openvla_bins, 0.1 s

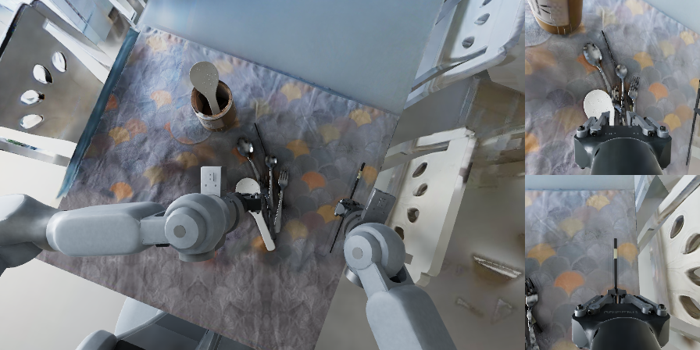R 219 65 850, 13 -21 97, 93 37 -4, 4. L -14 50 824, 32 -10 94, 95 1 -32, 31. Camera 893, 0 -13 -99

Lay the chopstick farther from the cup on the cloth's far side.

128 127 135 129 128 128 0 136 134 126 121 123 119 45
